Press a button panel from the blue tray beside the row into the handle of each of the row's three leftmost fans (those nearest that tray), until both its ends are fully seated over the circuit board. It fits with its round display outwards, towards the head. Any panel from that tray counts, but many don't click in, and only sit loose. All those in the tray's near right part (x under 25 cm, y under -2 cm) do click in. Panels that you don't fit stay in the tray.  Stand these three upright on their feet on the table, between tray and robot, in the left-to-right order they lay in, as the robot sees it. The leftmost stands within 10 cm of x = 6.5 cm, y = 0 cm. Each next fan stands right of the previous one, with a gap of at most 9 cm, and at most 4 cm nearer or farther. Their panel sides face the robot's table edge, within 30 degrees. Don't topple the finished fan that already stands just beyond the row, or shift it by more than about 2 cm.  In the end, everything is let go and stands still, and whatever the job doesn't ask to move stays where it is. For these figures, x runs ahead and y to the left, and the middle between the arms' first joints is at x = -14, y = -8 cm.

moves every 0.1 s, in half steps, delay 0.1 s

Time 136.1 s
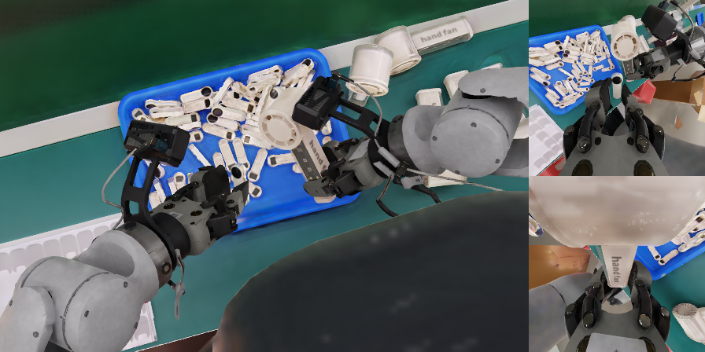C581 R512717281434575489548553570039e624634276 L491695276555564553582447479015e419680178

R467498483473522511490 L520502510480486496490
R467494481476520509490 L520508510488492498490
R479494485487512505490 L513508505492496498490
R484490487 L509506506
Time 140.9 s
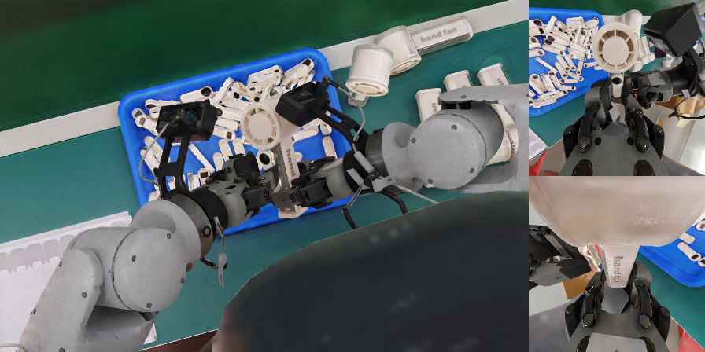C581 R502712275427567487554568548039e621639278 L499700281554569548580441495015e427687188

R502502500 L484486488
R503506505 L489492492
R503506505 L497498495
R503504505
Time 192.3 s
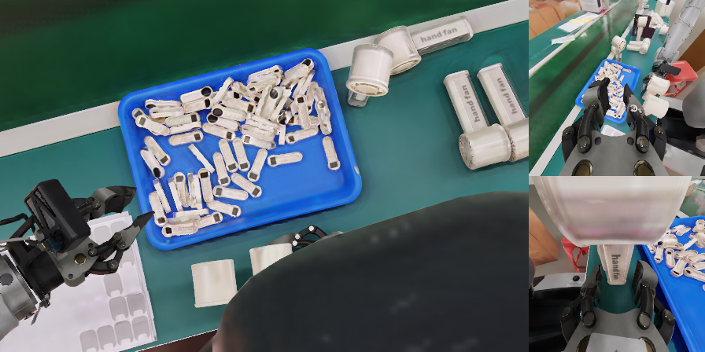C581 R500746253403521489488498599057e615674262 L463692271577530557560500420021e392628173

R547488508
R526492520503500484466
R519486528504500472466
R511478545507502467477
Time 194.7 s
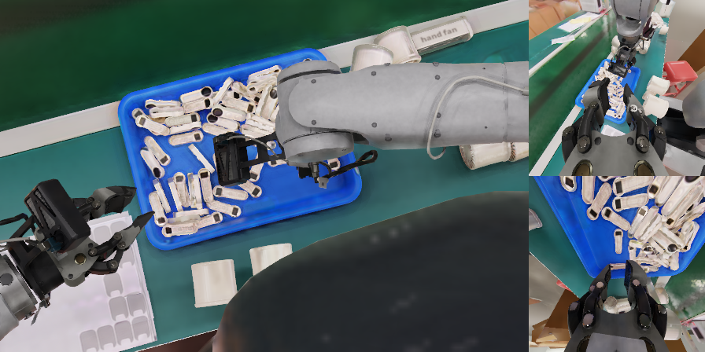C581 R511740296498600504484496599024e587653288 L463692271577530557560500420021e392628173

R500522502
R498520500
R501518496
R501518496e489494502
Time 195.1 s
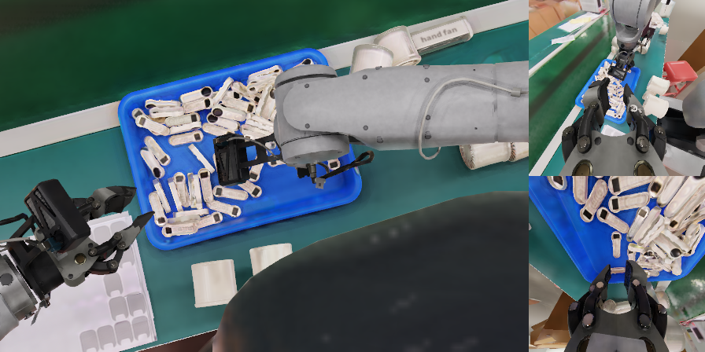C581 R511744296499600505484495599024e585653288 L463692271577530557560500420021e392628173

R500518498e489492504
R500514502
R498510502
R498506500
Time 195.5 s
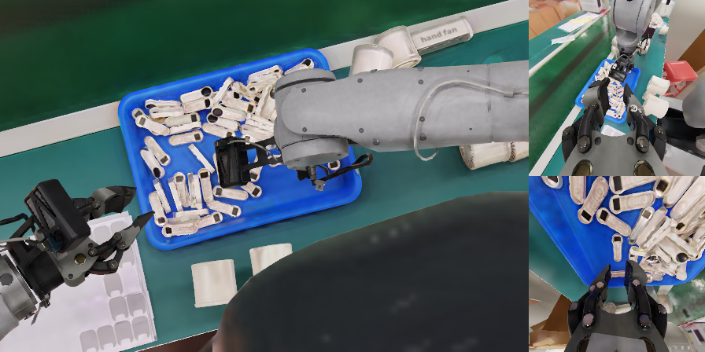C581 R511747296499600505484495599024e583652288 L463692271577530557560500420021e392628173

R500504498
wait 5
R500510500
R500518500
R500520498498498498500
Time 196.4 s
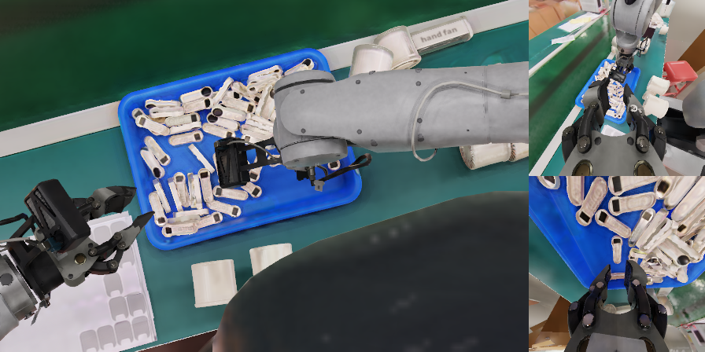C581 R511749296499600505484495599024e583653288 L463692271577530557560500420021e392628173

R500516498
R498512498
R500514498
R500514500
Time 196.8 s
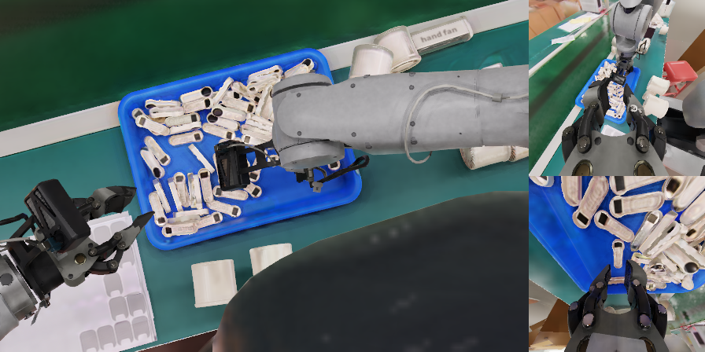C581 R511752296499600504483496598024e581654288 L463692271577530557560500420021e392628173

R500514500
R500508500500500500476
R500502498500500500476
R500500500500500500487
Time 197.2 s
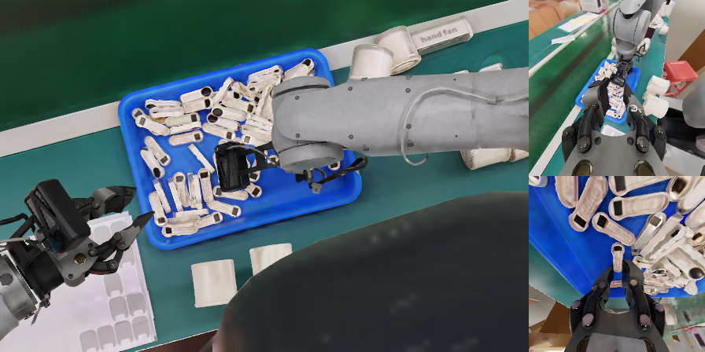C581 R511754296499600504483496598014e581655287 L463692271577530557560500420021e392628173

R500500500500500500487
R500500500500500500487
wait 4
R500470500
R500440498502498502490
R497422505
R499452506
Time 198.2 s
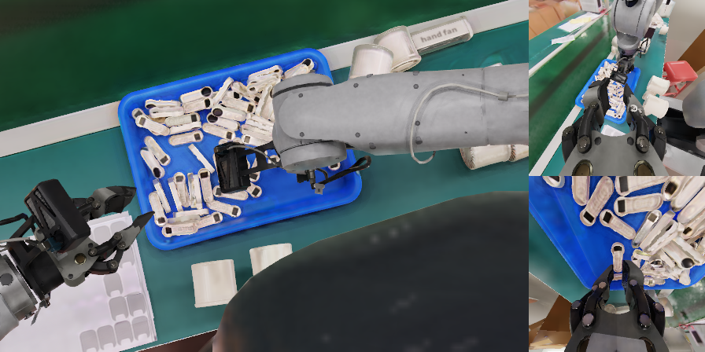C581 R511747295499600504482496598014e583652288 L463692271577530557560500420021e392628173

R497462504504492509490
R497456495507482516490
R497454495512476523490
R497462493513472525490
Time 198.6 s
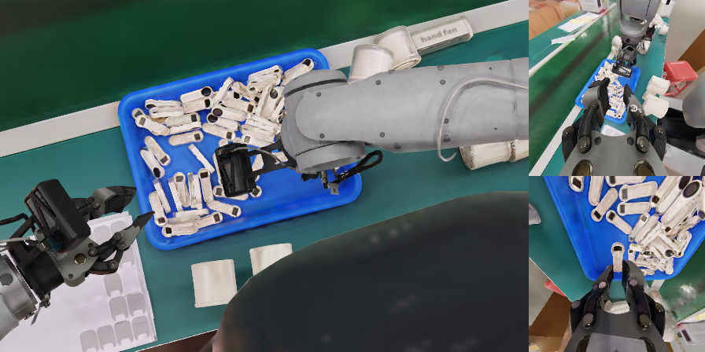C581 R509738295490599508473490596014e589648289 L463692271577530557560500420021e392628173

R502470490511472525490 L508502500515504505500
R502470490511472525490 L516502501531510509500
R504470491512474523490 L523506499535512509500
R502470490512474523490 L520508500534510511500
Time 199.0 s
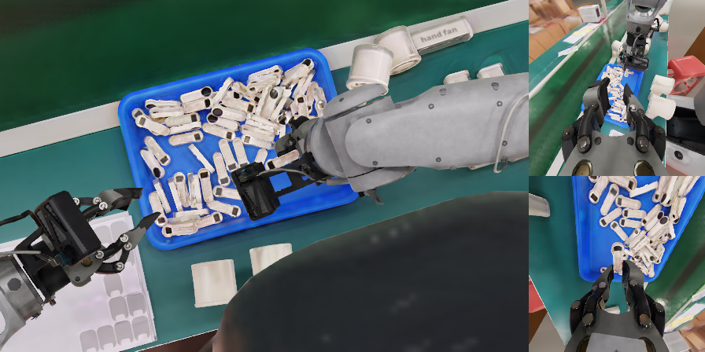C581 R508732293469594512457475586014e601645287 L465692271578525557555515418021e392631173

R502470490513474525490 L521508498535510509500
R502470490513474525490 L521506498535510509500
R504472491512474523490 L521508498534508511500
R504470493514476523490 L520506500534510511500
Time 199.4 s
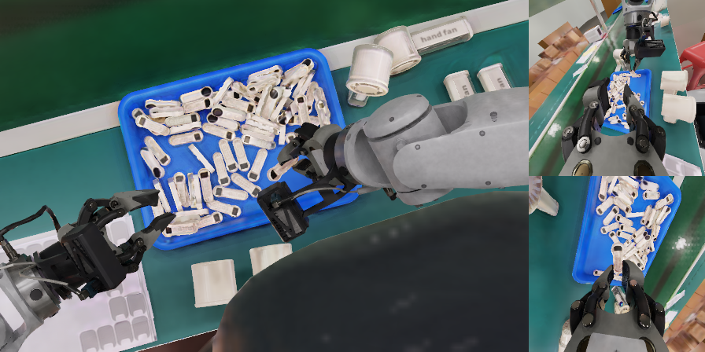C581 R507726290449585512446458573014e612643282 L470693271581516557547542422021e393638174

R504472493514476523490e550500468 L521506498535510509500
R502472490514476523490e545502469 L520504502535510509500
R502474490514478523490 L520506500534510511500
R500474490514478523490 L520504502536510512500
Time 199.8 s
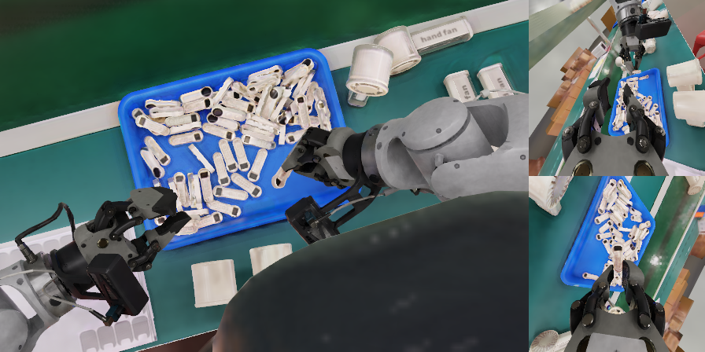C581 R506720288433574509443441556014e621642277 L474693270584508553536565433021e394645175

R502476490514480523490 L520506500535510509500
R502474492515480524490 L520506502535510509500
R502476490515480524490 L520506502534510511500
R502476492515480524490 L520504502536510512500e517540506
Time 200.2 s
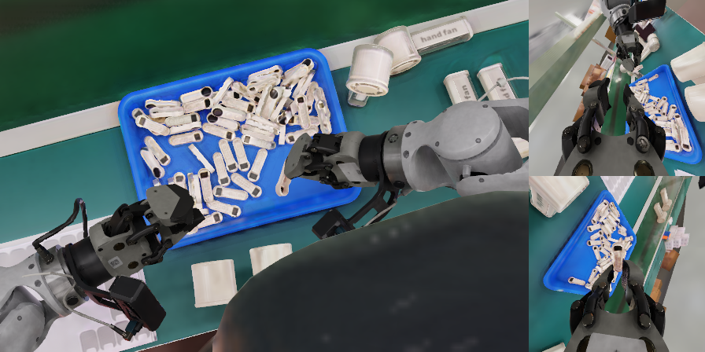C581 R505713285419559504447425539014e627641272 L479694270588501548526583451021e397652177

R504478493516482522490 L520504502536510512500e519540506
R501478494516484522490 L520504502535508509500
R502478492517482524490 L520506502535510509500
R502480492517482524490 L520504502536510512500
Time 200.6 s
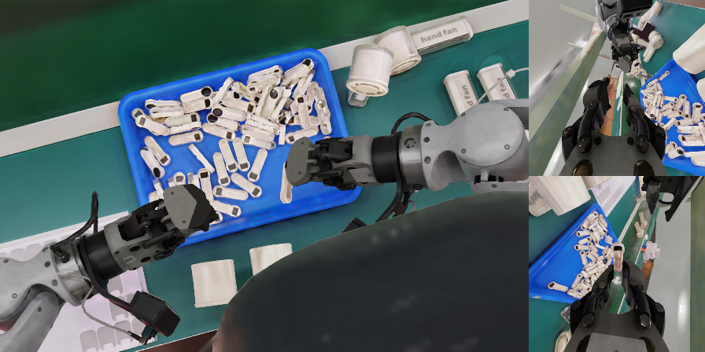C581 R504707283410543498457412521014e629641270 L483695270591497540515595474021e400659179

R501480494516484522490 L520504504536510512500
R499478494518484522490 L522504503535510509500
R500478492517482524490 L522506503533508509500
R500480490517482524490 L524504503530508510500
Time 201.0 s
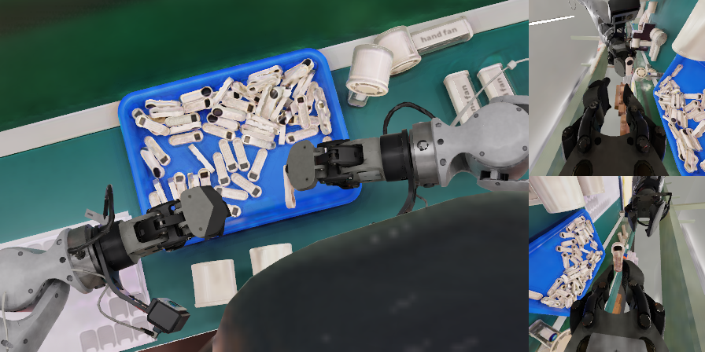C581 R504702281404527490473404504014e630643269 L487695270595494532506600500021e403664182

R498480491518482522490e494518501 L527502506525508509500
R497476493517482524490 L531500509519506506500
R497476495515484524490 L532500511512502502500
R497484495513488517490 L530498510
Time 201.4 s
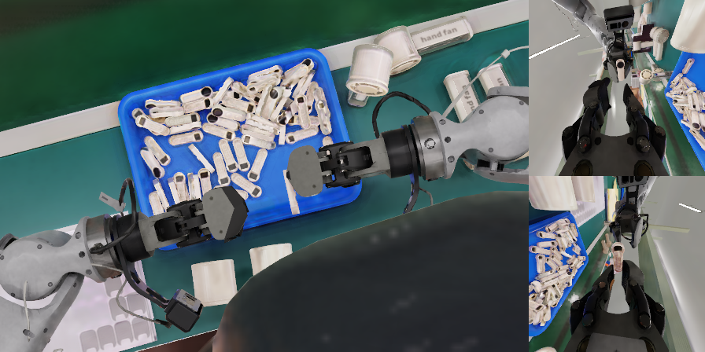C581 R504697278403511479491401488014e628645270 L493696270596495526501599516021e405668185

R497486495511490515490 L527498508
R498492498507494508490 L523498505
L519498506
L517498506
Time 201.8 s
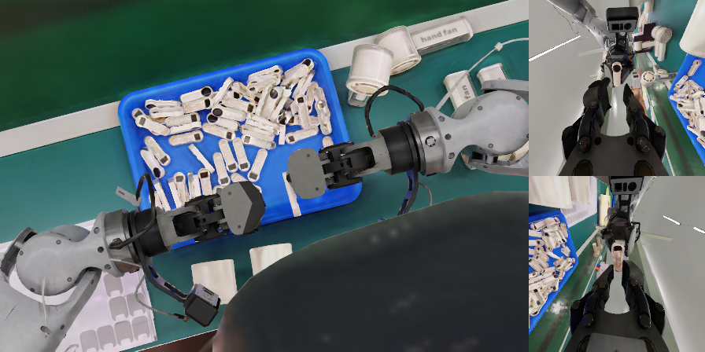C581 R503695277404505474500402482014e626647271 L498696272596495527500598517021e407671187

L515498505
L516498503
L516498503
L512498502
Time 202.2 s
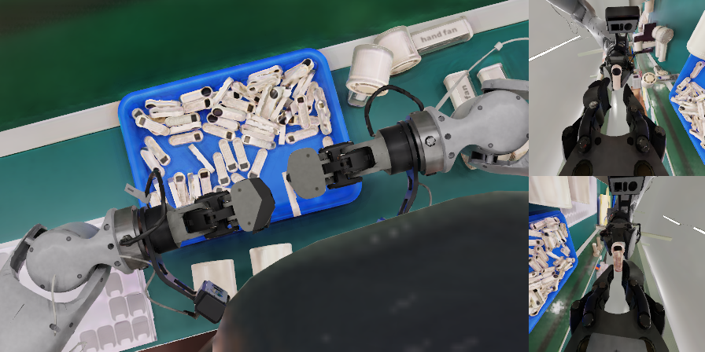C581 R503695277404505474500402482014e626647271 L501696273596495527500598517021e408672188

L506500501
hold
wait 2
L507500504
L511500504
